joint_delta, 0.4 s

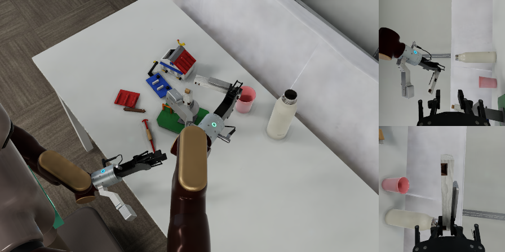R joints 90 46 -98 -97 5 29 3, 636 -98 284, 89 37 -27, 26 8 96, 14. L joints -12 18 72 -92 69 49 32, 387 -68 150, 88 -34 33, 35 -1 -94, 36. Camera 154 -519 1218, 30 39 -87, 80 -60 0

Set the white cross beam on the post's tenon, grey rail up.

R430412509512483616376486 L549490449491402428581501
